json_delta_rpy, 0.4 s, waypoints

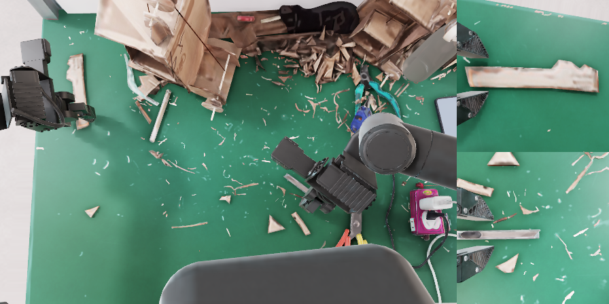R 233 -161 18, 1 0 -100, 78 -62 1, 36. L 412 379 20, 14 3 -99, 19 -98 0, 47. Camera 155 32 870, 20 0 -98, -1 -100 0

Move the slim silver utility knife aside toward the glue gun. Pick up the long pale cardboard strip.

{"right": {"position": {"x": -1.4, "y": 0.7, "z": -5.7}, "rotation": {"roll": 0.2, "pitch": 0.3, "yaw": -0.1}, "grip": 0.00}, "left": {"position": {"x": -0.5, "y": -0.4, "z": -5.5}, "rotation": {"roll": 0.1, "pitch": 0.0, "yaw": -0.3}, "grip": 0.01}}
